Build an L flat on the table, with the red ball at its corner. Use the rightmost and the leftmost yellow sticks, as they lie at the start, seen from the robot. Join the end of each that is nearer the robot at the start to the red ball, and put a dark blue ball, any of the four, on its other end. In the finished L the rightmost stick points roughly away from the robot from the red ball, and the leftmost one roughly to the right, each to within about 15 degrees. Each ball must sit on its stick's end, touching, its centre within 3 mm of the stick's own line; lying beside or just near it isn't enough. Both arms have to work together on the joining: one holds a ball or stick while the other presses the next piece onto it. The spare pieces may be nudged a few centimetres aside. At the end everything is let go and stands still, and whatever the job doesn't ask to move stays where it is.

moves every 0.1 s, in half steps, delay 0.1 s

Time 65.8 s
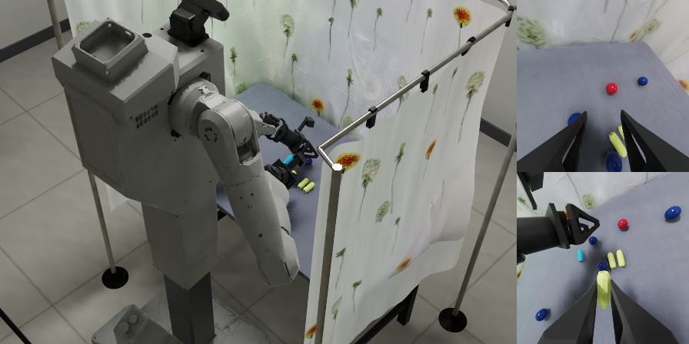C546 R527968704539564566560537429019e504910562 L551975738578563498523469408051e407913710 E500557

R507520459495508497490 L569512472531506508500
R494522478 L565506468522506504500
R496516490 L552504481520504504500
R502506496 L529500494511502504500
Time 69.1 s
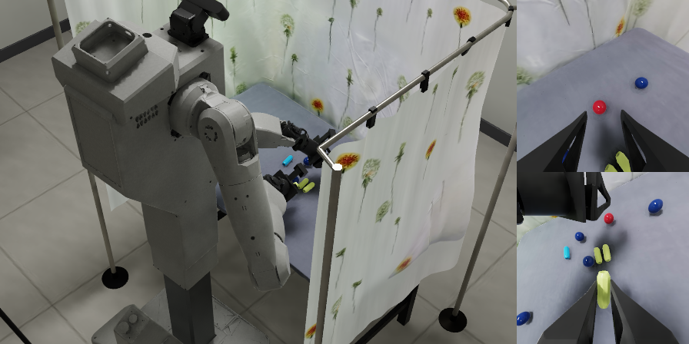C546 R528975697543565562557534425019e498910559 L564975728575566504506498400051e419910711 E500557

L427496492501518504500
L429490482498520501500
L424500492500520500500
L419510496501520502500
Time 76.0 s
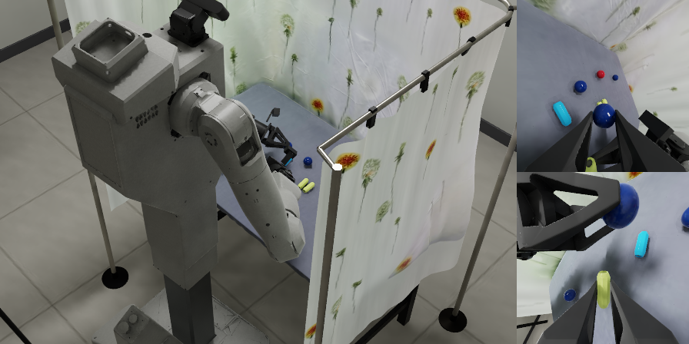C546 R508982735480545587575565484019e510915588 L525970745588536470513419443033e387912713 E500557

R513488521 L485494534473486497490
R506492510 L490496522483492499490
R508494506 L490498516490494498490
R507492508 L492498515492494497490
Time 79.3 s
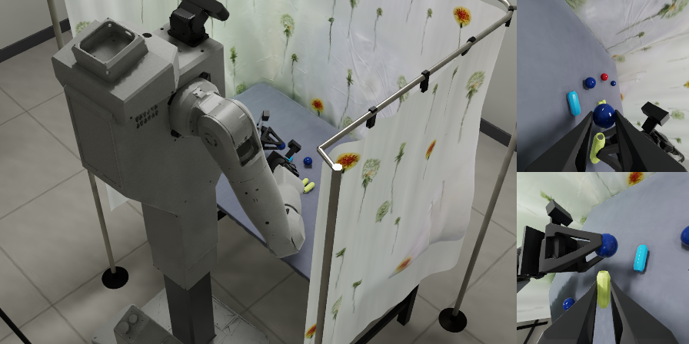C546 R511980740479545587575565484019e510915592 L519975749592529473517409463033e387913710 E500557

R508488512
R506492510
R504492510
R506490510
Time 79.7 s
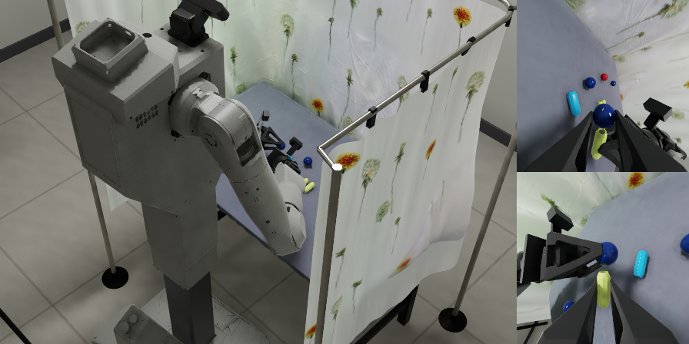C546 R512979742479545587575565484019e511915594 L519975749592529473517409463033e387913710 E500557

R506488513
R509490513
R509490513
R508492509
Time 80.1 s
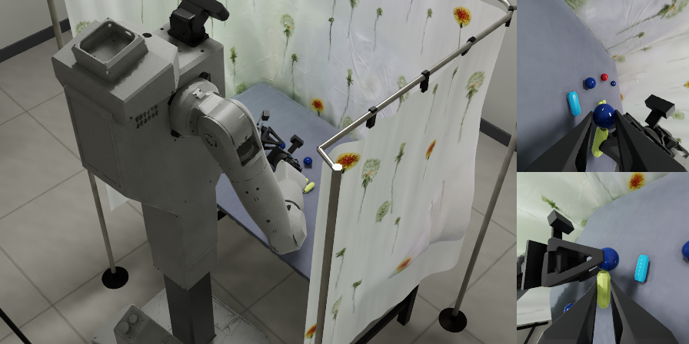C546 R513978743479545587575565484019e511915595 L519975749592529473517409462033e387913710 E500557

R505494506
R505494503
R505494503
R504494505
R504494505
R504494502
R503494503
R501494502
R501496502
hold
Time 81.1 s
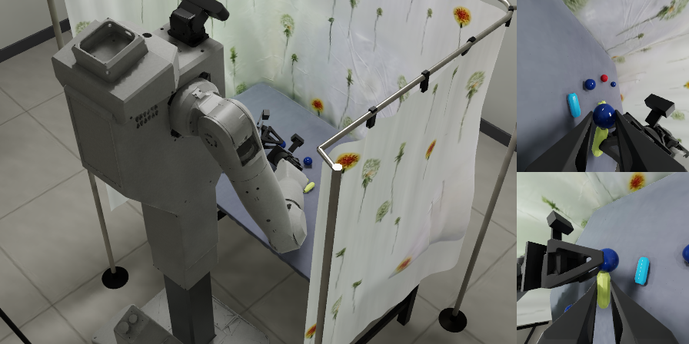C546 R513977744479545587574565485019e511915596 L520974750592528474517409462033e387913711 E500557

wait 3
R500496500
R500496500
hold
R500496500
hold
R499498496
R495502491
R488506484
R483510478
R473514468
R470520462
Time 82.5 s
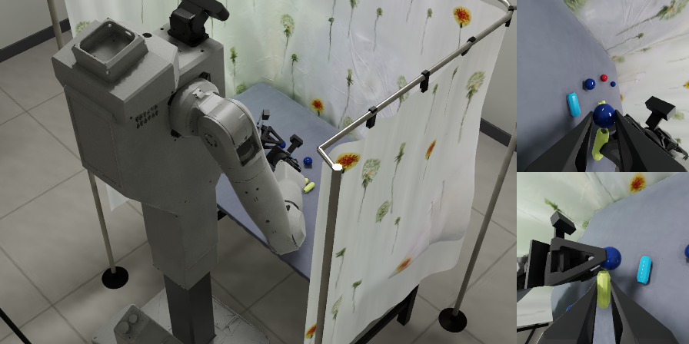C546 R512977743480543588574565485019e510915594 L520974750592528473517409462033e387913711 E500557

R479518470 L501496502
R481514474
R482510479
R486508483
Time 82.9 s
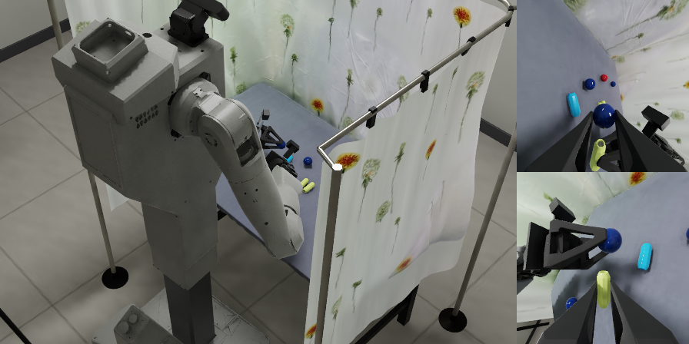C546 R509979739480544588574566485019e509916591 L520974750592528473517409462033e387913711 E500557

R494506490
R500504494
R503500500
R505498503
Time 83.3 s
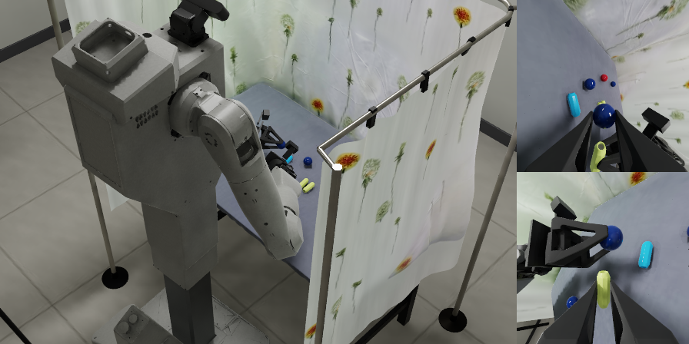C546 R508979739480544588574566485019e508916590 L520974750592528473517409462033e387913711 E500557

R505498506
R504500505
R504500502
hold
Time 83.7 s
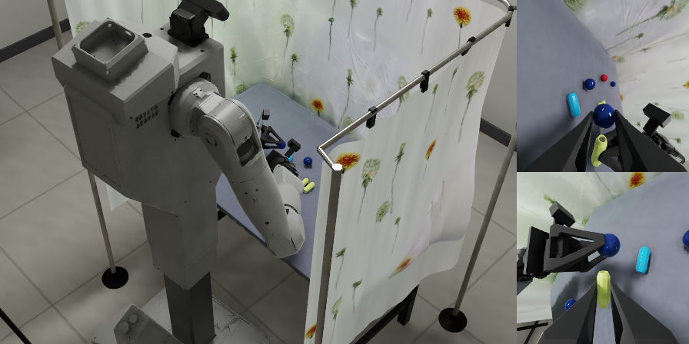C546 R511979740480544587574565484019e510915592 L520974750592528473517409462033e387913711 E500557

R495502497
R493504495
R493504495
R495502497
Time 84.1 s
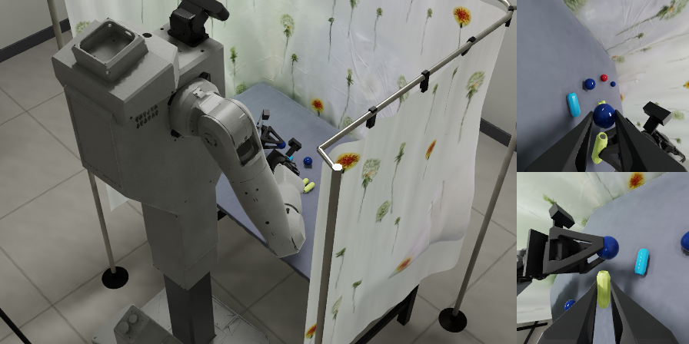C546 R511979740480544587575565484019e510915592 L520974750592528473517409462033e387913711 E500557

R496500498
R496498498
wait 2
R504496505
R510494512
R508496512
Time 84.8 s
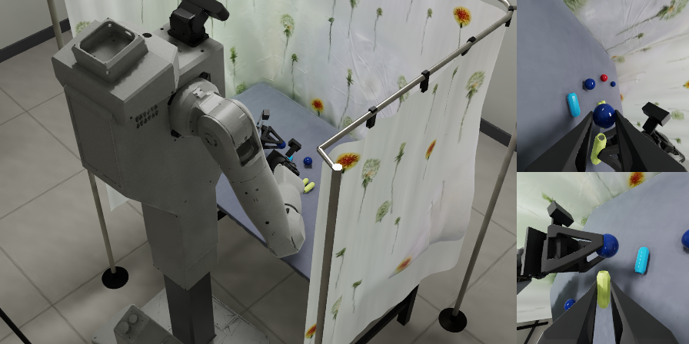C546 R511980740479545587574565484019e510915592 L520974750592528473517409462033e387913711 E500557

R508492512
R508490512
R509492511
R509490511
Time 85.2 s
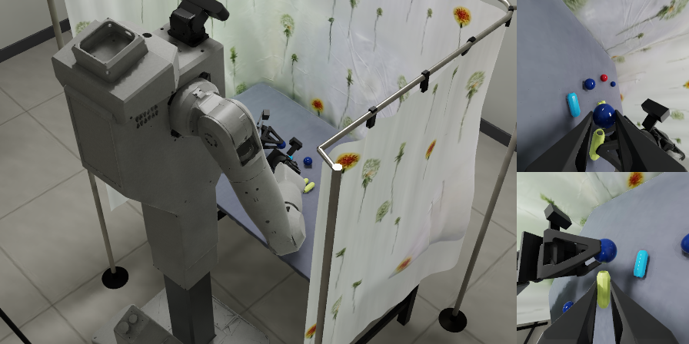C546 R512979742480545587575565484019e510915594 L520974750592528473517409462033e387913711 E500557

R508488512
R509488513
R510488512
R508490509
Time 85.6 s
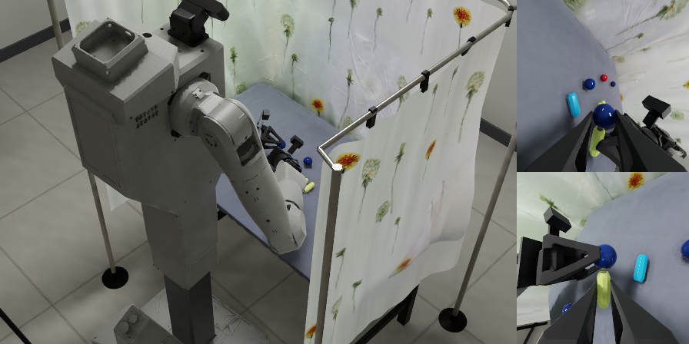C546 R513979743479546586575564484019e511915595 L520974750592528473517409462033e387913711 E500557

R505490506
R504490505
R505490503
R505490503
R505492503
R505494503
R504494502
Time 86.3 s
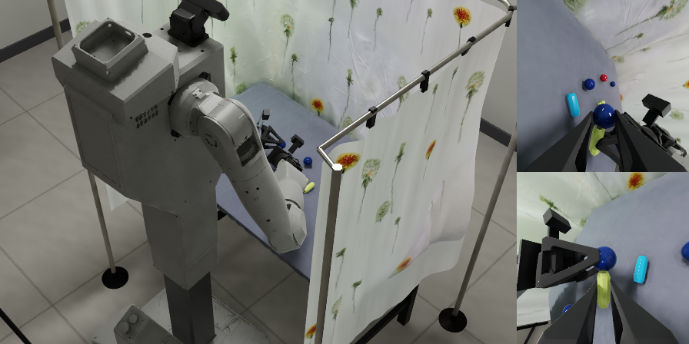C546 R513978744479546586575565484019e511915596 L520974750592528473517409462033e387913711 E500557

R501494502
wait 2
R499500496
R495502491
R488506484
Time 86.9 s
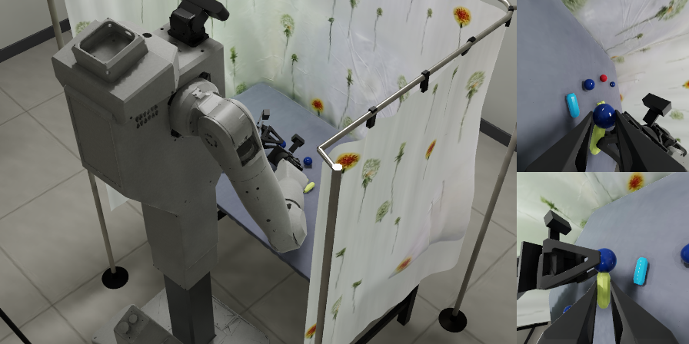C546 R514978744479545587575565484019e511915596 L520974750592528473517409462033e387913711 E500557

R480510477
R473516468
R471520464
R477516470
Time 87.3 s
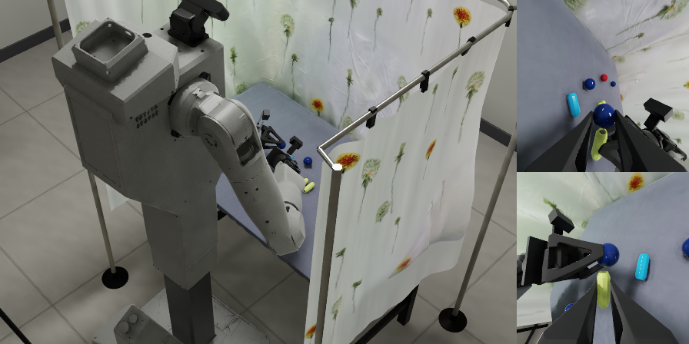C546 R512978742480544588574565484019e510916594 L520974750592529473517409462033e387913711 E500557

R478512477
R480508480
R485504486
R492504491
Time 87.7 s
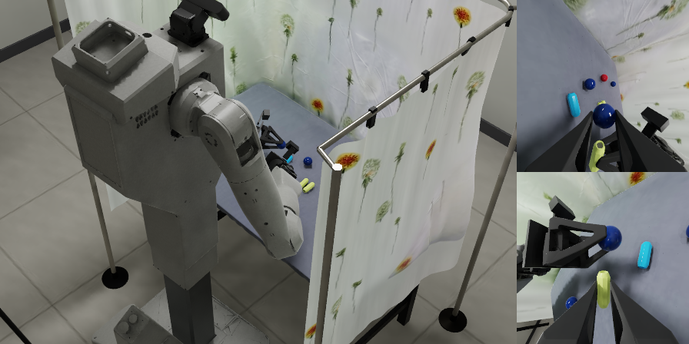C546 R508980738480544588574566484019e508916591 L520974750592529473517409462033e387913711 E500557

R499502496
R503498500
R507498505
R508496506
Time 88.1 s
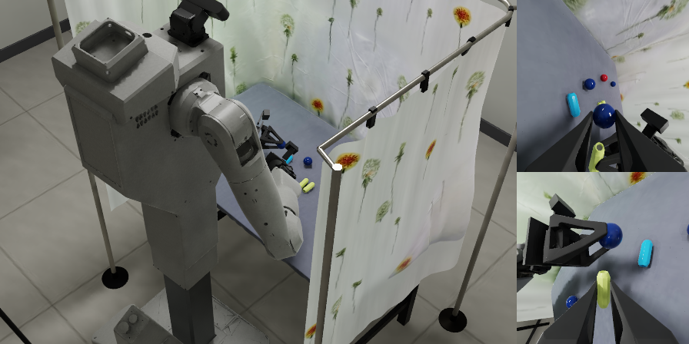C546 R508980738480544588574566484019e508916590 L520974750592528473517409462033e387913711 E500557

R507496508
R505498506
hold
hold
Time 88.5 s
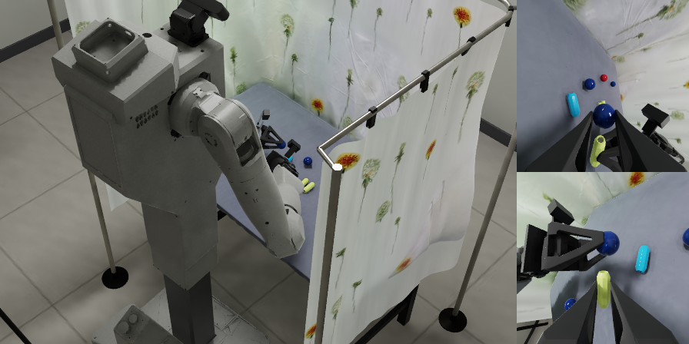C546 R511979740480544587574565484019e509915592 L520974750592528473517409462033e387913711 E500557

R495500497
R495502497
R493500498
hold
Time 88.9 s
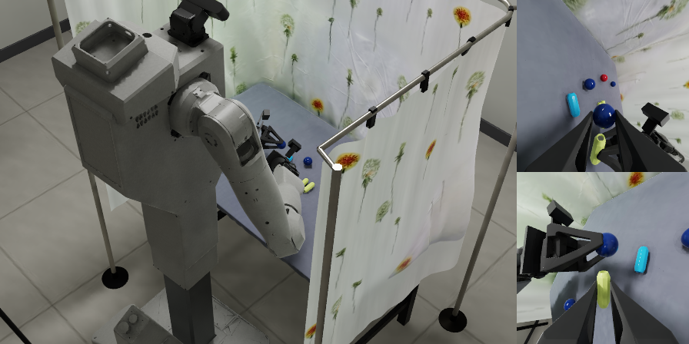C546 R511979740480545587574565484019e510915592 L520974750592528473517409462033e387913711 E500557

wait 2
R505494506
R513490512
R512492511
R512490511
R509490511
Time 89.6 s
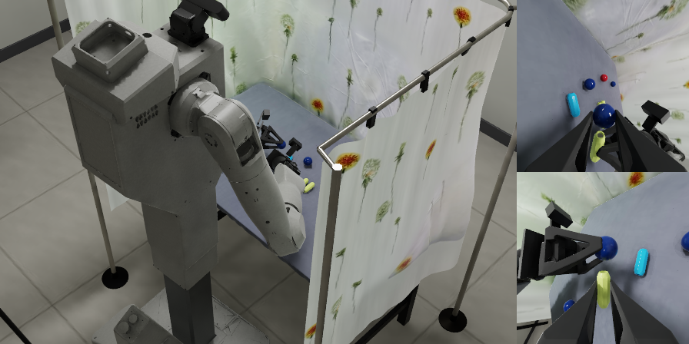C546 R512979741479545587575565484019e510915593 L520974750592528473517409462033e387913711 E500557

R509492511
R510490512
R510488512
R510488512
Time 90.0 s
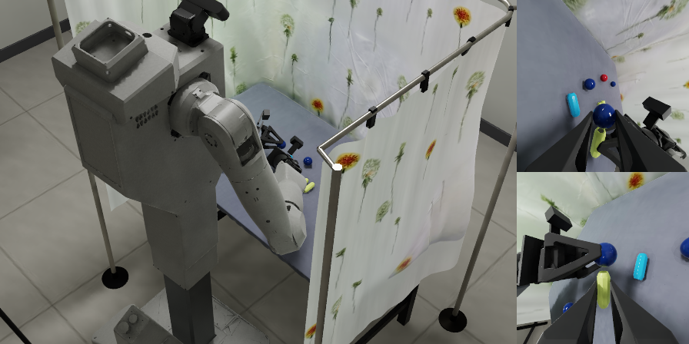C546 R513978743479545587575564484019e511915595 L520974750592528473517409462033e387913711 E500557

R509490511
R508490509
R507492505
R505492503
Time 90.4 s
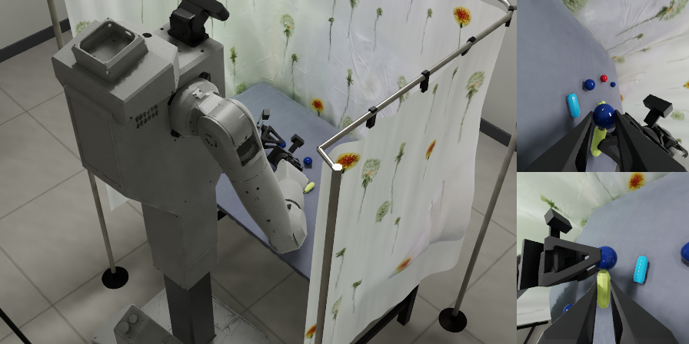C546 R514978744479546586575565484019e511915596 L520974750592528474517409462033e387913711 E500557

R507492505
R507492505
R505494503
R504494502
R503494503
R498496501
hold
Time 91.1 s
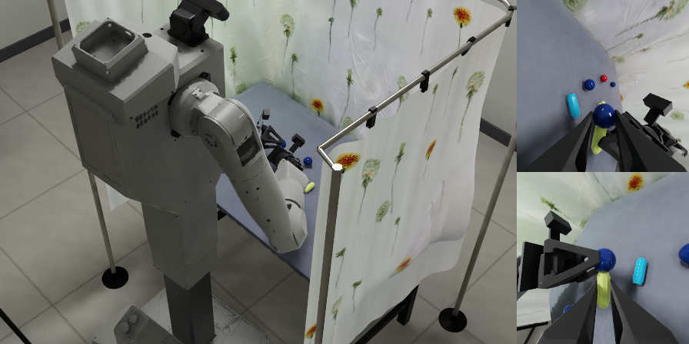C546 R514978744479545587575565484019e511915596 L520974750592528473517409462033e387913711 E500557

R500496500
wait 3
L498498501500500500520
L498498501500500500520
L500496500500500500515
hold
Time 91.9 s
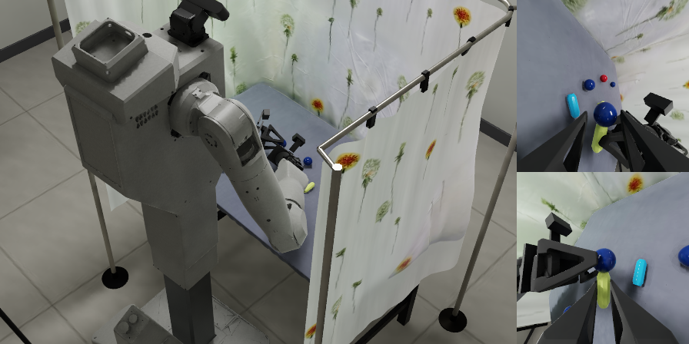C546 R515977745480545587575565484019e511915596 L520974750592528473517409462050e387913711 E500557

R497500497
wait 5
L498496501
L488494505
L477492507
L464488510
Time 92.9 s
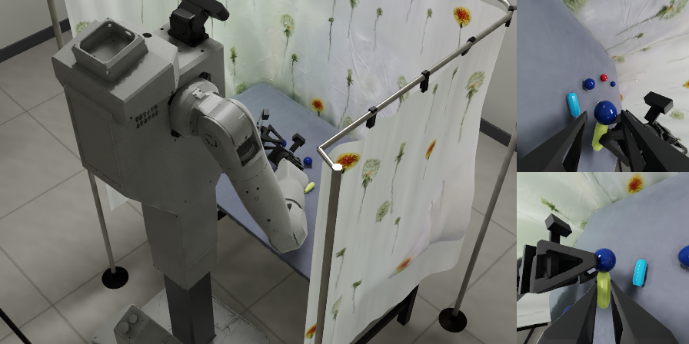C546 R515977745480545587575565484019e511915596 L519974750592528473517409462051e386913711 E500557

R500496497 L455486515
R504494480497506497490 L461488513
R508490467495514494490 L471490509
R511488443491520492490 L487484503504500502500
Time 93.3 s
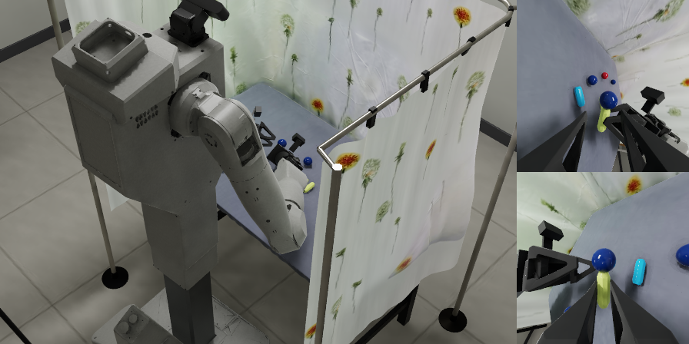C546 R515976743483546587575564481019e511915594 L511972752592529473518409462051e379912711 E500557

R512490426488524492490 L497476500507502502500
R505494448493516495490 L503478497e489490512
R505494448492516494490 L515472495513502502500
R520488440489524491490 L522466494522504507500
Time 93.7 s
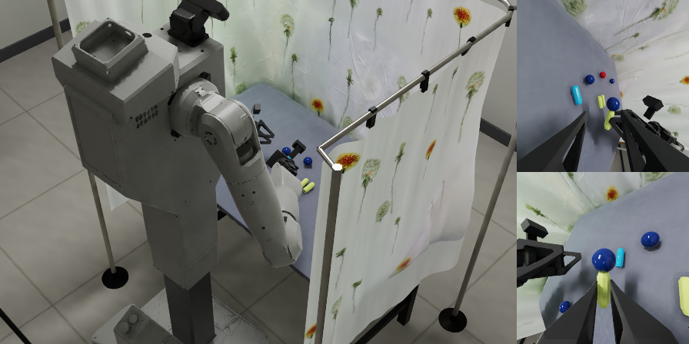C546 R518976732498553585574557466019e507915582 L511970751591531473519411459051e377911712 E500557

R509482455495518494490 L523464496518504503500
R508496445490518495490e466494455 L540464492520504501500
R517496435487524491490 L555476484529504506500
R509490452493516492490 L547478484521504503500
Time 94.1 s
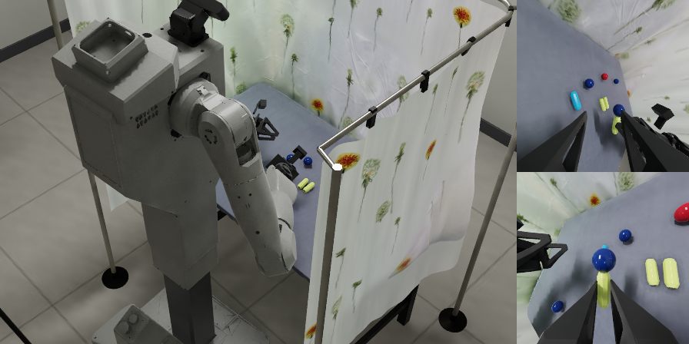C546 R523974721514559580571550451019e502914574 L515966751588541477523420445051e377910714 E500557

R499494450492516494490 L560472477520506501500
R516494439489522491490 L567484479526504506500
R516490452493518492490 L555484484522504504500
R510500447492516494490 L563480478520506501500
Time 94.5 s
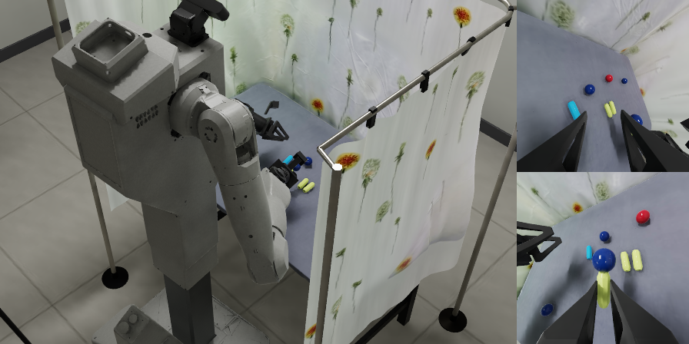C546 R525973711528562573566543438019e496913567 L525965747585549482525431432051e382911715 E500557

R519500436489522491490 L567490479528506505500
R515496453493516492490e468492475 L555490487521504503500
R505504464496510495490e473494481 L561488482520504501500
R505506469496510495490 L565500481526504506500
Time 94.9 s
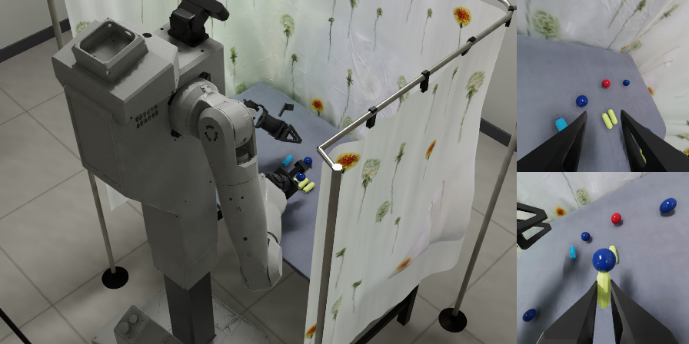C546 R528974700540565565559536428019e492912561 L536964743583554486523444421051e390911715 E500557

R504502480497506497490 L552502484521504506500
R502498490 L561494479521504503500
R503494497 L565506481529504506500e563500488
R503494500 L554504485521504506500
